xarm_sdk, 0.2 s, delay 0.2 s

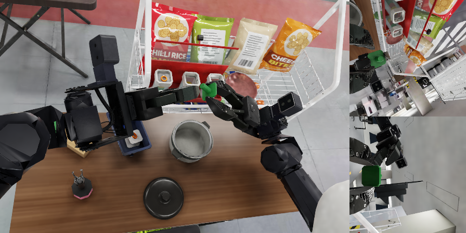R 452 -55 272, 24 88 40, 97 -23 -7, 40. L 439 5 296, 39 -88 -28, -40 -44 80, 35. Camera 157 204 747, 42 -29 -86, -15 -96 25
right.set_servo_cartesian([451.6, -54.5, 271.6, -9.4, -65.9, -94.6])
right.set_gripper_position(365)
left.set_servo_cartesian([438.8, 4.6, 296.5, 109.2, -31.5, 13.6])
left.set_gripper_position(322)

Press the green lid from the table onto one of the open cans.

right.set_servo_cartesian([451.5, -54.3, 271.5, -9.4, -66.0, -94.7])
right.set_gripper_position(181)
left.set_servo_cartesian([446.2, -9.1, 296.3, 108.6, -30.3, 13.5])
left.set_gripper_position(323)
